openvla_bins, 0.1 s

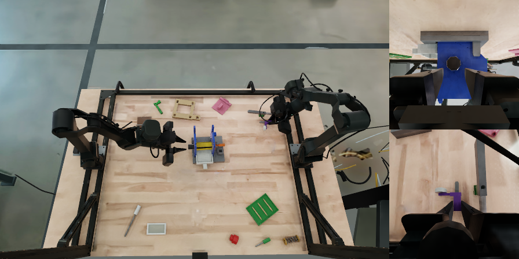R 366 -37 1119, -51 42 75, 4 -86 51, 14. L -48 71 1012, 88 16 44, -4 -91 42, 31. Camera 1027, 1 -42 -91

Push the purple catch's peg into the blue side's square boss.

126 128 127 128 128 128 0 128 128 128 128 128 128 100
